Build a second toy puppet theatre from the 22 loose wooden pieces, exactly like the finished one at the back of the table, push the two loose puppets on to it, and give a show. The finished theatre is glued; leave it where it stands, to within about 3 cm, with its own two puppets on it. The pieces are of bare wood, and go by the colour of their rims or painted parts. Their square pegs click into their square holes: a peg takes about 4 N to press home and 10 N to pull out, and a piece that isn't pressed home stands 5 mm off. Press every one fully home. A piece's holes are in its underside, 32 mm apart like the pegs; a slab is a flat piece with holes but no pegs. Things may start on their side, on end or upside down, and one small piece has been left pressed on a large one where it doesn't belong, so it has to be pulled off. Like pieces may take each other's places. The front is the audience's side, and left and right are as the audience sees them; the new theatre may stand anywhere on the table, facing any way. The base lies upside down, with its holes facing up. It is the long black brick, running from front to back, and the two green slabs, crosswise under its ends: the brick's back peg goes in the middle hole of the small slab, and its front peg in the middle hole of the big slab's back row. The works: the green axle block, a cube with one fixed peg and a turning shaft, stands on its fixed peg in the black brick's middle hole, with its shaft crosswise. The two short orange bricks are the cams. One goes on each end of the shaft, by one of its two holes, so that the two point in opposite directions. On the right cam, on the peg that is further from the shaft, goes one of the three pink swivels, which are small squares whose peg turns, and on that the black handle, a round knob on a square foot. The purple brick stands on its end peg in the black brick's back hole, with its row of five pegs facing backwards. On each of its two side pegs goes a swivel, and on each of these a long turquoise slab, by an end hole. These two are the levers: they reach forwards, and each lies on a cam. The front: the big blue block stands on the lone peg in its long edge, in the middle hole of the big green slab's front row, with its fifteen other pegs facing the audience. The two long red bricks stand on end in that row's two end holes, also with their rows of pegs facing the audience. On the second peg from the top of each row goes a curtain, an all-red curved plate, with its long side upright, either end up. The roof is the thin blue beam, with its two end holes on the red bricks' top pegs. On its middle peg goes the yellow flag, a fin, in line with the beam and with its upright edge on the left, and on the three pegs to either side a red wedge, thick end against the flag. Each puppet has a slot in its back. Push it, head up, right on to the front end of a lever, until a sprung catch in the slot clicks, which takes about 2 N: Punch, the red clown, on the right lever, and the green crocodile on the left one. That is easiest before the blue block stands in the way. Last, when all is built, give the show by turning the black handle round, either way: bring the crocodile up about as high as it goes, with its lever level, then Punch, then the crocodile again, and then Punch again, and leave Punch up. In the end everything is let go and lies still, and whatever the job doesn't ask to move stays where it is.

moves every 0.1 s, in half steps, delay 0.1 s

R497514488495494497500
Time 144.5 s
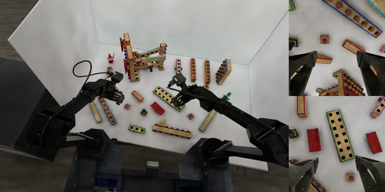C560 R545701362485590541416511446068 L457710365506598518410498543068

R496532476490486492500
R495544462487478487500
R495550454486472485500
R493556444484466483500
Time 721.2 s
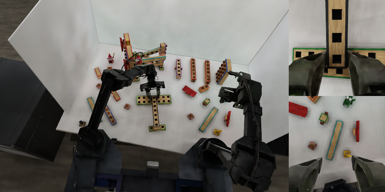C560 R601687345506598517407499538055 L515739379519587455402517493031

R503512503495502503500 L489516498
R505510505 L490518494
R507510504 L490518494
R505510505 L489518496
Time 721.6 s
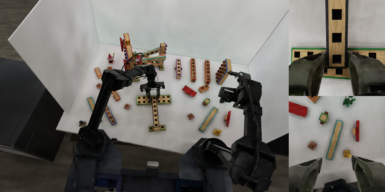C560 R601687345506598516407499538055 L515740379519587455402517493031

R503512503497504503500 L490518494
R505510505 L500500500500500500490
R505512503497504503500 L500500500
R505512505
R505510505 L497500497
R503510505 L495502497
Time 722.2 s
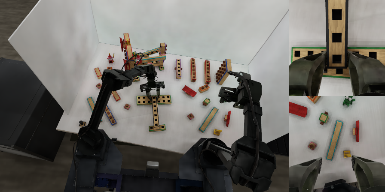C560 R601687345506598517408499538055 L516740380519588456402518493031

R505512503497502503500 L495508497496500501490
R503510505 L491516496493500504490
R505512503497502503500 L484518500495498503490
R505512503497504503500 L478516503495498503490
R505510503497504503500 L473516506495498503490
R503512503 L467514510497496503490
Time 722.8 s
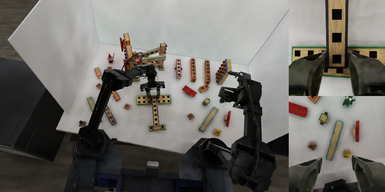C560 R601687345506598517408499538055 L516740380519587455402518493031

R505512503497502503500 L465516510497496505490
R502512501495502503500 L465516510497496505490
R505510503497504503500 L469512507
R503512503 L470512503
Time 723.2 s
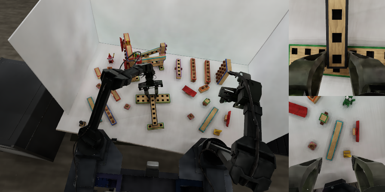C560 R601687345506598517408499538055 L512740383519588456402517492031

R503510503497504505500 L481508496497498505490
R503510503 L489508488499500506490
R505512503 L496508482502500510490
R505512503 L498508482505500513490
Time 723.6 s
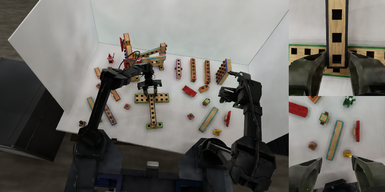C560 R601687345506598517408499538055 L511740383517589457402515492031

R505510503 L495510481505500513490
R503512503 L499510480505502513490
R503510503 L501510477505502513490
R505512503 L501512477506502515490
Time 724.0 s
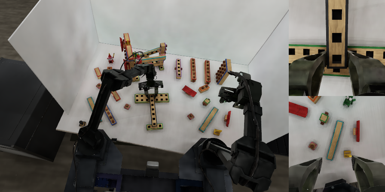C560 R601687345506598517408499538055 L511740383511592463401509492031

R505512503 L505510476505502513490
R505512503 L508510473505502511490
R505510503 L506512472505504511490
R505512503 L509510469504504509490
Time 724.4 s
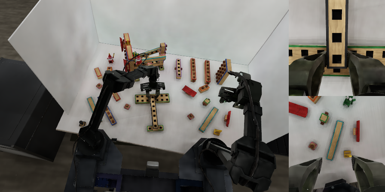C560 R601687345506598517408499538055 L513741382505595468400502493031

R505508503 L503518469498504509490
R503508503 L499526467494504508490
R505506503 L491530471493504506490
R503506503 L489534470492502508490
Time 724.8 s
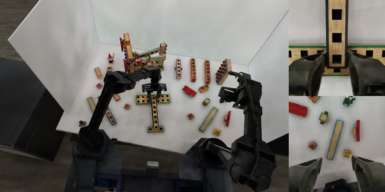C560 R601687345505599516408499539055 L514741381502596471400500494031

R503508503 L484540469490502509490
R505506503 L484538469490502509490
R504508501 L486538468490504509490
R503508503 L484544465490504509490
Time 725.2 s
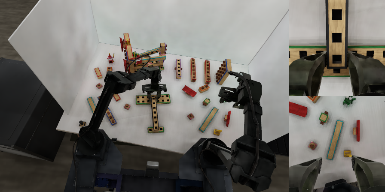C560 R601687345505599516408499539055 L514742380502596470400500493031

R503508503 L484544465490504509490
R505506503 L484542467490504509490
R505504503 L484542469492502508490
R503506503 L484540469490504509490
R505506503 L484540469492502508490
R503506503 L491532471491502506490
R503506503 L493522477493502504490
R505506503 L500514482495502503490
R503506503 L501506485496502501490
R505506503 L499508486
R503506505 L498508484
R502506501 L500510484
R502508501 L497510486
R503506503 L497508486
R503506503 L495510487
R503508503 L495508489
R505506503 L495508489
R503506503 L495510487
R503506503 L495510487
R503506503 L493510489
R503508503 L495508489
R504508501 L495508489
R503506503 L493508489
R503506503 L495508489
R505506503 L495508489
R503506503 L493510489
R504508501 L496506491
R505506503 L495508489
R502506501 L494508491
R502506501 L495508487
R503506503 L493510487
R505506503 L495510489
R503506503 L495508489
R502506501 L493508489
R505514505494506501506 L494508491497502503525
R505518505490512500506 L495510487497502503525
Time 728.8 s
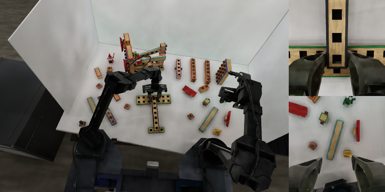C560 R601688345505599516408499539056 L515742380502595470400500494033

R510526508485522499500 L495508489497502503521
R513528511483528498500 L494508491
R513524511487526497500 L493498496
R511520510489520496500 L493484497
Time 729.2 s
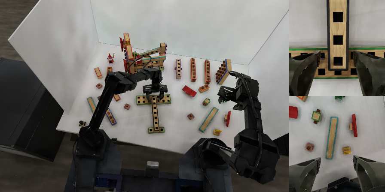C560 R602692345507599507414503552060 L515742379502595470400500494055

R509518510491516496500 L494476499498500500500
R509516510491516496500 L499464504
R508514508493514497500 L500462510
R509512510495512497500 L500462508
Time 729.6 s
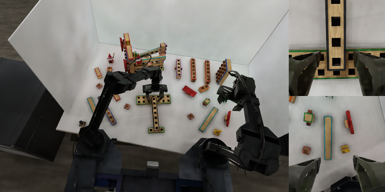C560 R603695346510599500421508561060 L514740378501595468400499495055

R506512509493512497500 L502458510
R506514509493512496500 L503456512
R506512509495512495500 L503456512
R506512509495512495500 L501454512
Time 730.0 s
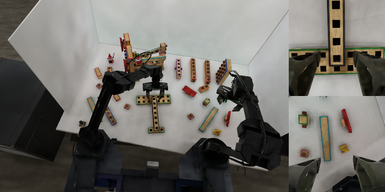C560 R604697346512599496426512566060 L515734378501595468400499495055

R506512507493512496500 L502454510
R506510507495510497500 L502462510
R506508507495508497500 L497462513504496499500
R506510507495508497500 L493462514504496499500
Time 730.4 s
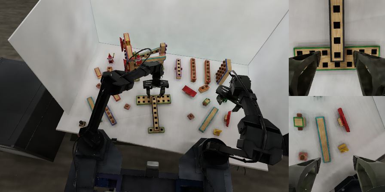C560 R605698346514599492431515571060 L515729378501595468400499495055

R506512509495510495500 L493456514
R506512509495510495500 L493456514
R508510508497510495500 L491454516503496497500
R506510507495510495500 L490454517503496497500
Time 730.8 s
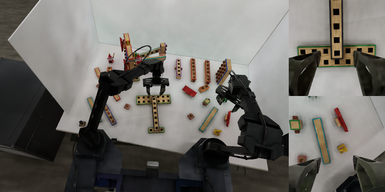C560 R605700346516598489436518574060 L515723379501595468400500496055

R508510508497510495500 L488454517504494499500
R506510507497508495500 L490460517504494499500
R508512506495508495500 L482464519
R506512509495508495500 L477464518505498497500
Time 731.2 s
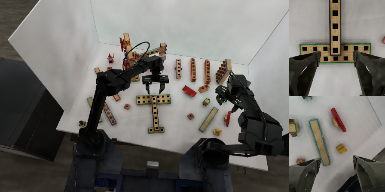C560 R606702347517598486440522577060 L514718379502595469400500494055

R506512509496510493500 L472466519503496497500
R506510509496510493500 L467470516
R506512509496510493500 L464472514502496500500
R508512506494510493500 L465474510
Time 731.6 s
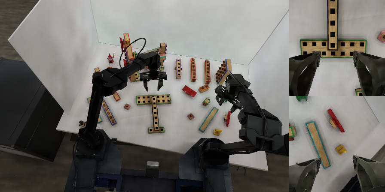C560 R607703347520597483446525580060 L511713382504596471400502493055

R506512507497510495500 L466470512504498499500
R503508505497506497500 L471480509
R506508507497506495500 L467484510
R506510507496508493500 L465486510504498499500
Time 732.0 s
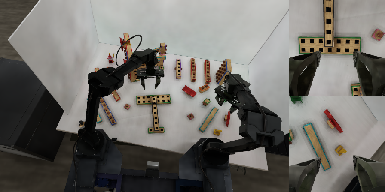C560 R607705347521596480451528582060 L507709383505596472400503492055

R505512505496510493500 L460482511
R506510509498510492500 L460480513506496499500
R506510509498510492500 L460482511
R504512509498508492500 L460482513504496499500
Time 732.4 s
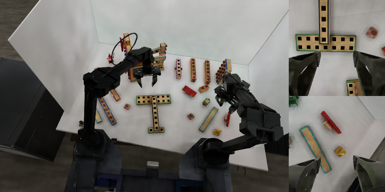C560 R608706347524594477457531585060 L502706384506596474400504491055

R506510509498508492500 L460482513
R506510509498506492500 L465486510504498499500
R506508509498508492500 L464488506
R504510507498508492500 L462488505504498499500
